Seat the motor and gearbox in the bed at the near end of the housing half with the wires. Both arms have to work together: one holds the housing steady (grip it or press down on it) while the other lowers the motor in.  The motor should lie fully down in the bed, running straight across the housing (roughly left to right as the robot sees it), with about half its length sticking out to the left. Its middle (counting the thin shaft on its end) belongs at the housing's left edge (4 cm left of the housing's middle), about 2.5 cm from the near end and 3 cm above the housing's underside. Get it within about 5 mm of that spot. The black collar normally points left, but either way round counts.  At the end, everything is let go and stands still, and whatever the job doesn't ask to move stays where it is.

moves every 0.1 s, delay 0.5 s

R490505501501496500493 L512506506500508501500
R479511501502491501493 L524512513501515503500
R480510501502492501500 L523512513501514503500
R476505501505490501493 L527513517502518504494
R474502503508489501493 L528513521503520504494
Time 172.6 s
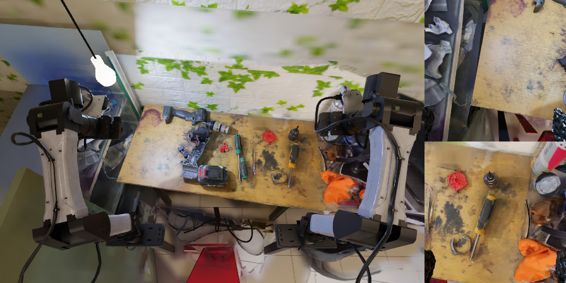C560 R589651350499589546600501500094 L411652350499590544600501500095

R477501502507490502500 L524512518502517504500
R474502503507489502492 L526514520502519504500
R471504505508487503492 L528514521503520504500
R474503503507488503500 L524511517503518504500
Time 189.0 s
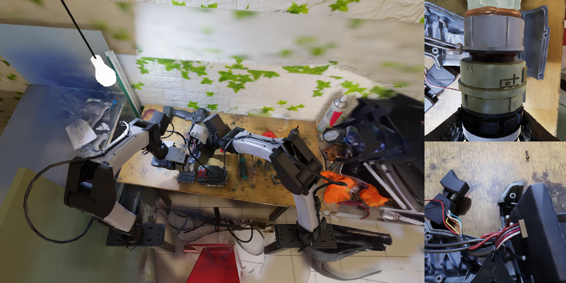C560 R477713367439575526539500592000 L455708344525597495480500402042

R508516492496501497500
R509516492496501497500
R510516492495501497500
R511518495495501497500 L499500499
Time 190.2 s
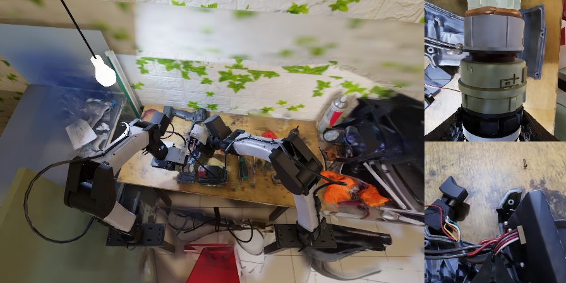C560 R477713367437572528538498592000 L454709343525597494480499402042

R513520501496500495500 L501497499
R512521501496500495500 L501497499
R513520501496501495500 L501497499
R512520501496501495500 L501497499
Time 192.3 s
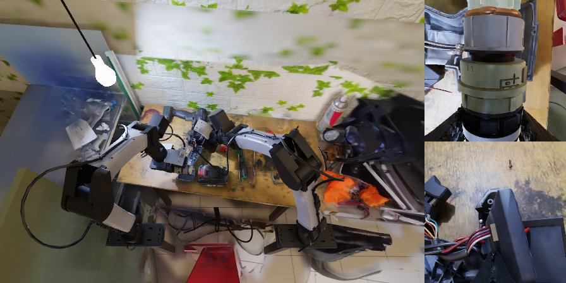C560 R479712373435571525538501593000 L454708341525597494481499402042

R510513503498503494500
R510513503498503495500
R510514503498503495500
R510514503498503495500
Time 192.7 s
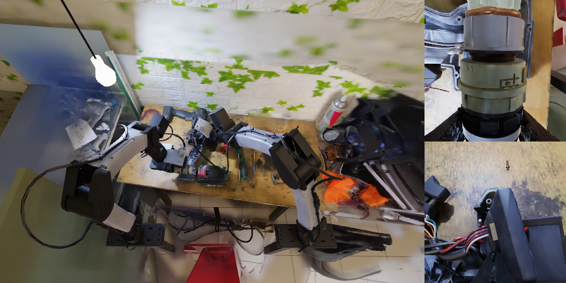C560 R479712374434571525537502593000 L454708341525597494481499402042

R510513503498503495500
R510514503498503495500
R509513498498503495500 L500500500
R507513494498503495500 L500500499
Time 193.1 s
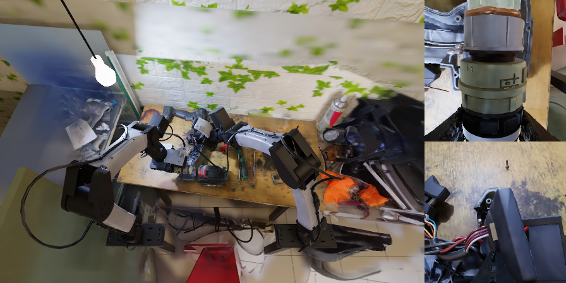C560 R479712374435572524536502593000 L454708341525597494481499402042

R506514491498503495500 L500500498
R506514488498503495500
R506514485498503494500 L500499499
R506514485497503494500 L500498499
R506514483497504494500 L500498499
R505514480496503494500 L500497500
R505514480495503494500 L500498501
R506514481494503494500 L500498501
R506514481494502494500 L500498501
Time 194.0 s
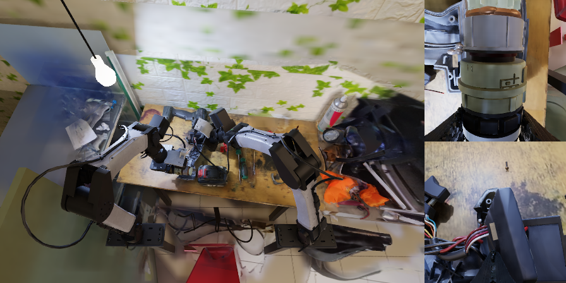C560 R479712374434571526537500593000 L454709340525597493481498402042

R506514481494502494500 L500498501
R506514481493501495500 L500498501
R506514481493501495500
R506514481493501495500
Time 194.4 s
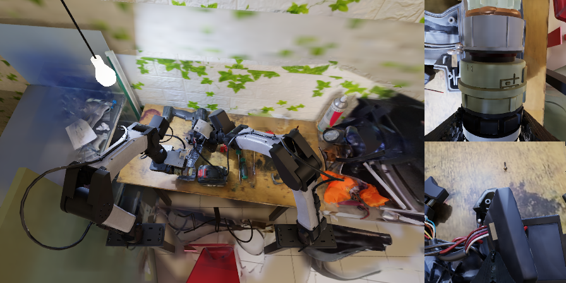C560 R479712374435570528538498592000 L454709340525597493480498402042

R506514481493501495500
R506514481493501495500
R506514481493501495500 L498505500501498500490
R506514481493501495500 L495511499501497500490
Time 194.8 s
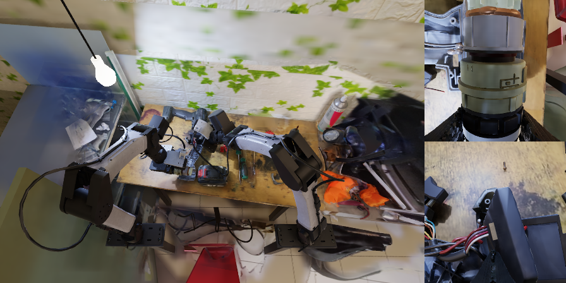C560 R479712374435570529539498592000 L454708340525597494481499402042

R506514481493501495500 L495515499500497501490
R506514481493501495500 L496515501
R506514481493501495500 L498514505
R506514481493501495500 L499514505
R506514481493501495500 L499513504
R506514481493501495500 L498513503
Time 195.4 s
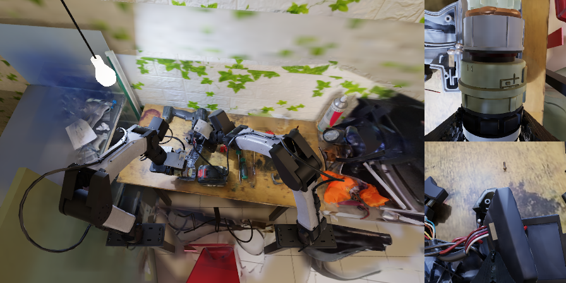C560 R479712374435570529539498592000 L453711338525597494482499402042

R506514481493501495500 L498514503
R506514481493501495500 L498516502
R506514481493501495500 L498517502
R506514482493501495500 L498516501497499501490
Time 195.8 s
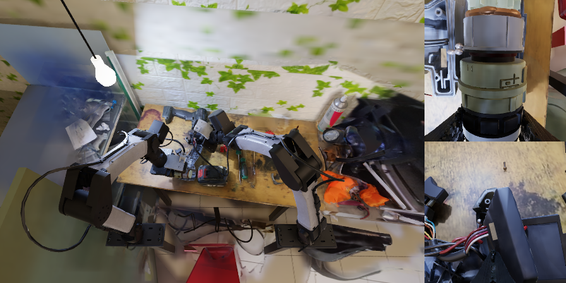C560 R479712374435570529538498592000 L453713339525597496482501402042

R506514482493501495500 L498513501497499501490
R506514482493501495500 L498510501497499501490
R506514482493501495500 L498509501497499501490
R506514482493501495500 L497509500497499501490
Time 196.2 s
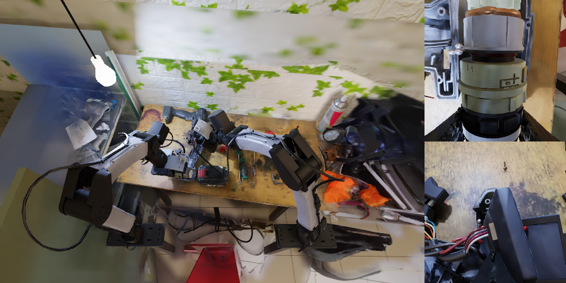C560 R479712373435570529538498592000 L454715339526597498482502402042

R506514482493501495500 L497509500497499501490
R506514482493501495500 L497507500
R506514482493502495500 L498504500
R506514483493502495500 L498503500
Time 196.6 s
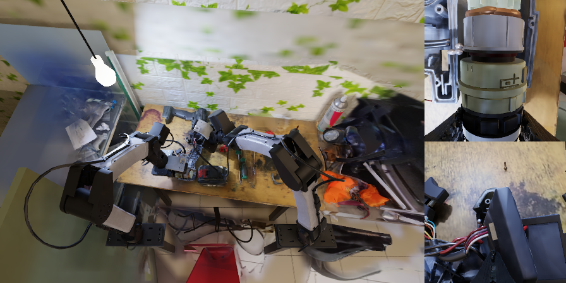C560 R479712373435570529538498592000 L454716340526597498483503402042

R506514483493502495500 L498503500
R506514483494501495500 L498503500
R506514483494501495500 L498502500
R506514483494501495500 L498502500
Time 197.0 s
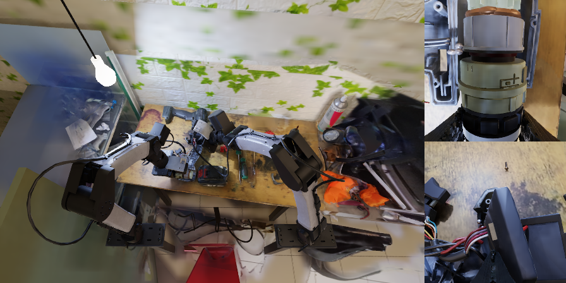C560 R479712373435570529538498592000 L453718340526597496483501401042

R506514483494501495500 L498502500
R506514483494501495500 L498502500500500502521
R506514483494501495500 L498502500500500502521
R506514483494501494500 L498502500500500502519
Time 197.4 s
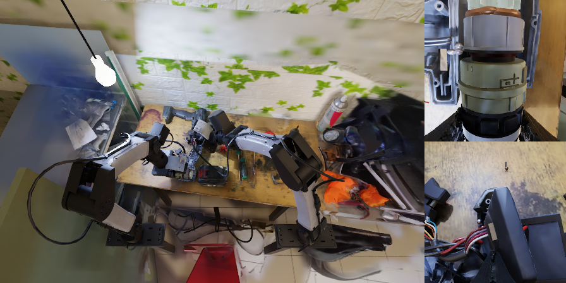C560 R479712373435570529538498592000 L453718340526596496484500401042

R506514483494501494500
R506514483493501495500 L500498499
R506514483494501495500 L500498499
R506502488494501495500 L501488499
R506489492494501494500 L501479499
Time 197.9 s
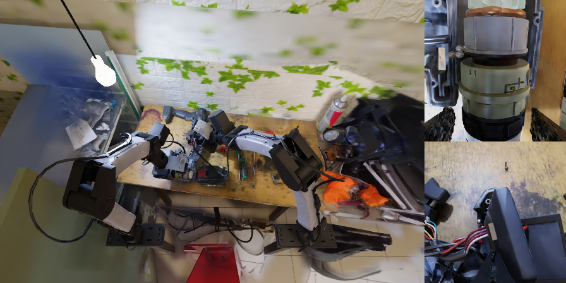C560 R479712373435570529538498592000 L453719340525597495484499401062

R509475493493501494514 L499468499
R512461494495501496513 L498459500
R517444490498500499540 L492449499500500499510
R524427489502500501534 L486443495498501500510
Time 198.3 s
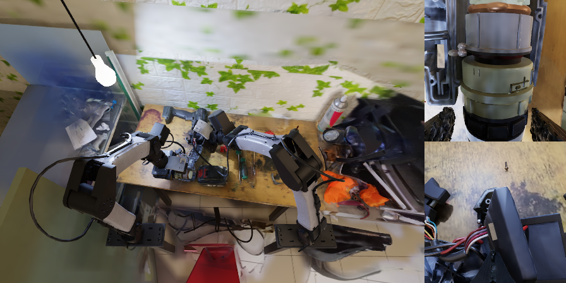C560 R479712373435570529538498592000 L453719340524597495484499401062

R517429492505500503540 L486457492497501500514
R517419494508499506536 L485456489496502500509
R517418490507498506525 L484454486495503501505
R512431491507498506508 L487460488496503500500
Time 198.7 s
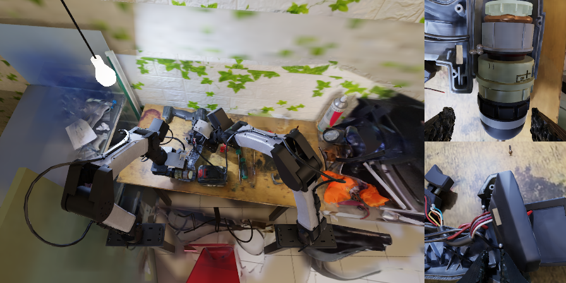C560 R482712371441578523539503592019 L453712342525597498484502401064

R504441495507498507500 L492472488497503500500
R495454496507497507500 L495488483496504500500
R491463497506496507500 L497491486497503500500
R490463498507496507500 L498491489498503499500
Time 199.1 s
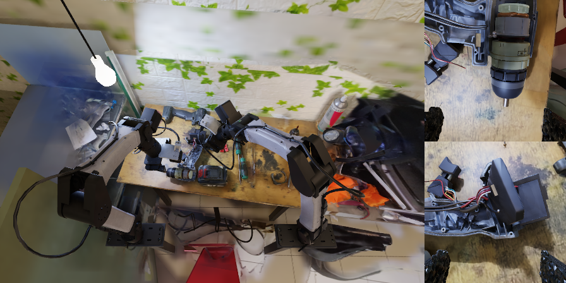C560 R492700368445581521542504591079 L449698344524597498486502401080

R489462500507497508500 L498491491499503499500
R490464500507497508500 L499491493
R492470499506497507500 L500493496
R495482499504498504500 L501495499
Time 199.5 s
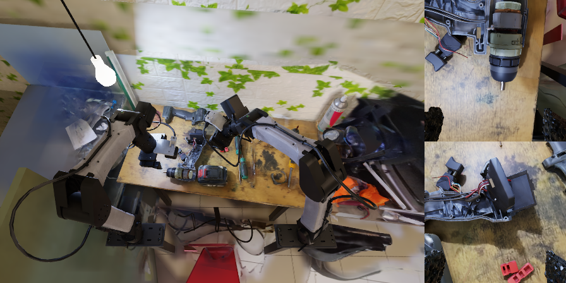C560 R495695367446581522543504590079 L447693343524597497486501401080

R496494500 L502498500
R498502501 L502499501
R498504502 L502500501
R498504502
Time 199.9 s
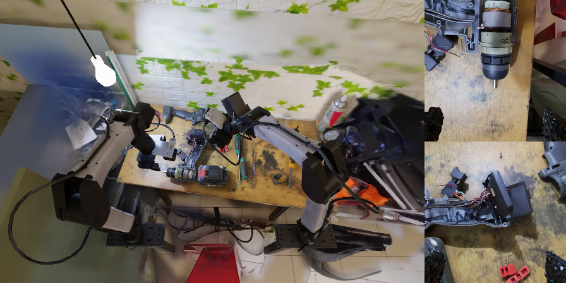C560 R494687367441577525541502591079 L446691341524597496483500401080

R498503502
R499504502
R499503502
R499503502
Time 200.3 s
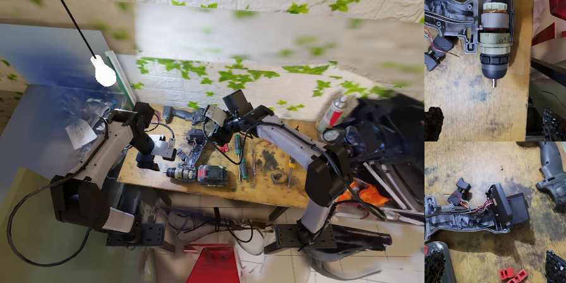C560 R494684367440576525540501592079 L447691341524597496483500401080

R499503501
R499504501
R499504501
R499504500
R500504500
R500505500
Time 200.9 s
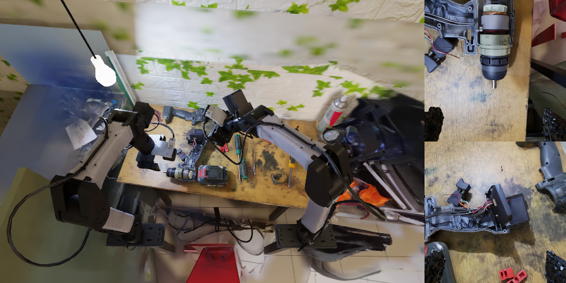C560 R493684367440575526540501592079 L447691341525597495483500401080

R500504500
R500504500
R500502500
hold
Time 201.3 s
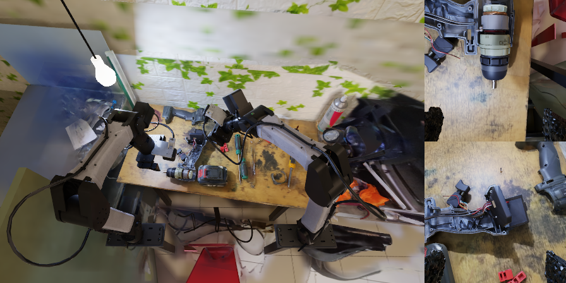C560 R493684368439575526540501592079 L447691341525597495483500401080

hold
hold
hold
hold
hold
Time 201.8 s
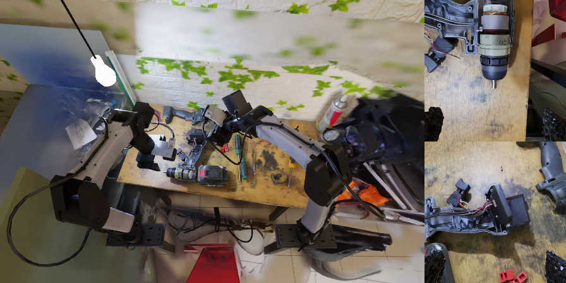C560 R493685368440576526540501592079 L447691341525597495483500401080

hold
hold
hold
hold
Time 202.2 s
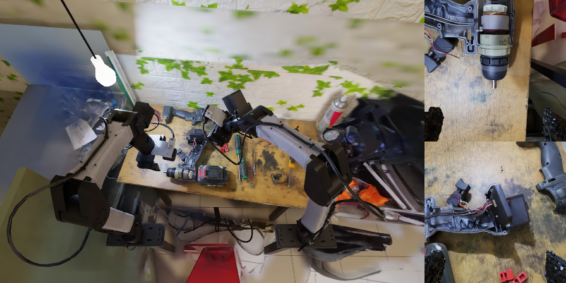C560 R493685368440576526540501592079 L447691341525597495483500401080

hold
hold
hold
hold
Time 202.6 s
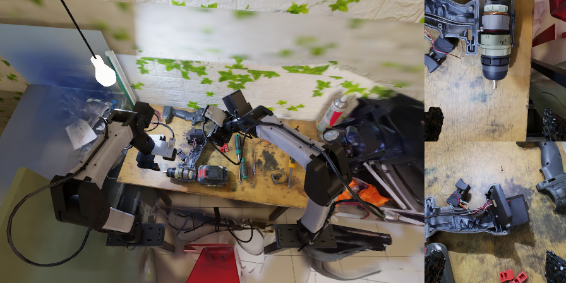C560 R493685368440576526540501592079 L447691341525597496483500401080

done
